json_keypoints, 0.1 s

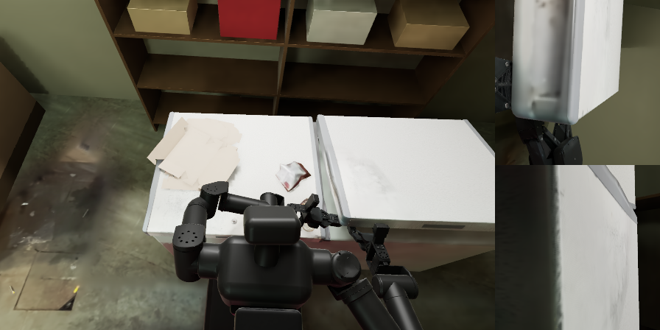R 269 -437 145, 84 -1 -55, 0 -100 1, 86. L 257 -349 158, -1 -98 -18, -95 -5 31, 0. Camera -159 48 1347, 49 3 -87, 7 -100 1
{"right": {"points": [168.6, -436.2, 210.9, 269.4, -383.8, 145.0, 268.9, -490.3, 145.7]}, "left": {"points": [257.4, -230.9, 180.0, 247.0, -349.4, 161.3, 266.0, -348.4, 155.1]}}

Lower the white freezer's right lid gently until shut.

{"right": {"points": [170.8, -435.8, 214.6, 272.4, -383.2, 150.1, 272.2, -489.9, 151.0]}, "left": {"points": [256.3, -231.2, 168.0, 247.1, -349.7, 148.3, 266.2, -348.5, 142.4]}}
